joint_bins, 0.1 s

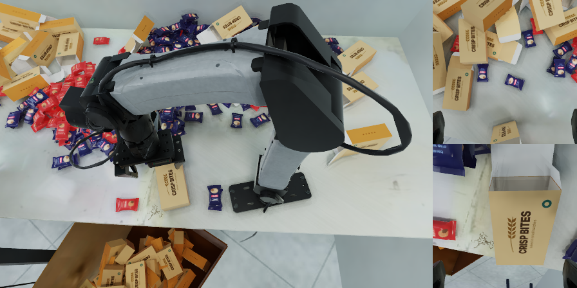R joints 68 92 69 -70 -8 65, 80 -142 110, -14 2 -99, 5 -100 -3, 89. L joints 13 76 98 -83 7 11, 278 441 315, 49 -1 -87, 0 -100 1, 98. Camera -121 -246 599, 43 -7 -90, -18 -98 -1

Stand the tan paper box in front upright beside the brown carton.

129 128 128 128 129 129 229 128 128 128 128 128 128 255
